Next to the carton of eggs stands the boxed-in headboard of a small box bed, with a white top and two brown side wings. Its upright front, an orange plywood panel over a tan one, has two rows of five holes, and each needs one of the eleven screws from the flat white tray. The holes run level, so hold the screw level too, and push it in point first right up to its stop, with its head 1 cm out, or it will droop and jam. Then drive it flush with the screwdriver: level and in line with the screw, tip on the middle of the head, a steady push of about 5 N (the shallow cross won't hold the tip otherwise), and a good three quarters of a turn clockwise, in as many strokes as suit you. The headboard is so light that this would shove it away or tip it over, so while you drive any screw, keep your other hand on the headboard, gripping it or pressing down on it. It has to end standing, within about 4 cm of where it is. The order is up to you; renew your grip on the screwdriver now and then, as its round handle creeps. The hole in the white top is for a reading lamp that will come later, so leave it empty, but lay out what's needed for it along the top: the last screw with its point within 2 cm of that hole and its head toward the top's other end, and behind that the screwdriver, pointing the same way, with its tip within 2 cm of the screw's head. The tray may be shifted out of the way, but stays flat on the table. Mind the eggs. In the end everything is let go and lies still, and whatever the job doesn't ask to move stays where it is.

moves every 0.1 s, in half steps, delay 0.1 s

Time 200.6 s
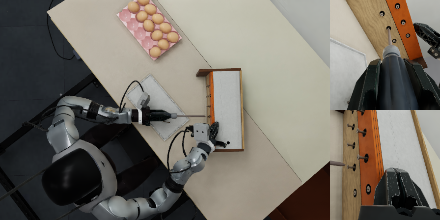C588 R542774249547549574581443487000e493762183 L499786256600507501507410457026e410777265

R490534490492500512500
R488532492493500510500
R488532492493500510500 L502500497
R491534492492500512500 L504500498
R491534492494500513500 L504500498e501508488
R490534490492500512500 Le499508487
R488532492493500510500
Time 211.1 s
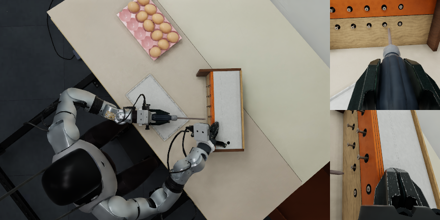C588 R542774249547549573581443487000e493762183 L499788254600506498499494400026e413773270

R490534490492500512500 L503488514371488500490
R488532492492500512500 L502488511369488499490
R488532492495500511500 L500490510369490499490
R490534490492500512500 L500492510415492500490
R491534492492500512500 L501494506461496500490e495508487
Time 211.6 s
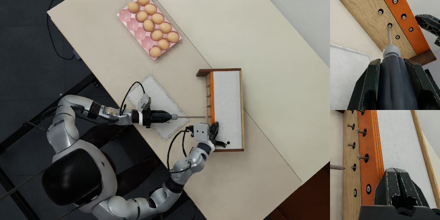C588 R542774249547549573581443487000e493762183 L500787255600508500507415448026e411776265

R490534490492500512500 L501494503491500499490e495506489
R488532492494500513500 L499496502
R488532492495500511500 L498496503
R490534490492500512500 L499496502
R490534490492500512500 L499496502
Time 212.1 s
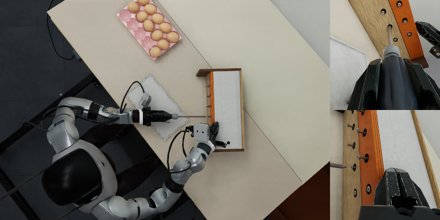C588 R542774249547549574581443487000e493762183 L500787255600509500508410458026e410777264

R490534490492500512500
R490534490492500512500
R490534490492500512500
R491534492492500512500
R491534492492500512500
R490534490492500512500
R488530492495500511500
R488532492495500511500 L503500499
R490534490492500512500 L506500499
R490534490492500512500 L507502500
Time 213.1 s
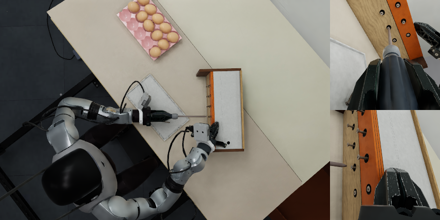C588 R542774249547549574581443487000e493762183 L500786256600508500507410458026e410778264

R490534490492500512500 L509502501
R491534492492500512500 L507502500
R491534492492502512500 L506500499
R488534492492500512500
R488532492492500512500
